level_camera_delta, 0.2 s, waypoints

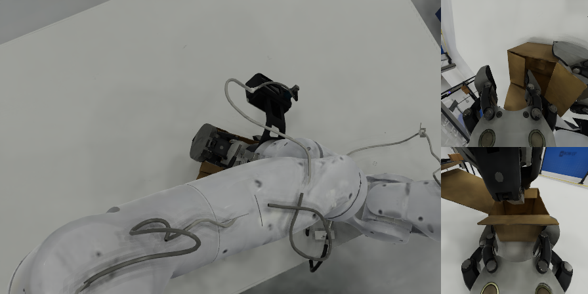R 41 865 184, -95 9 30, 30 0 95, 92. L -10 811 202, -48 81 34, 79 57 -24, 60. Camera 908, 0 97 25, 100 0 0

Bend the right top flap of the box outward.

R500499500500500500490 L498488501501501501501
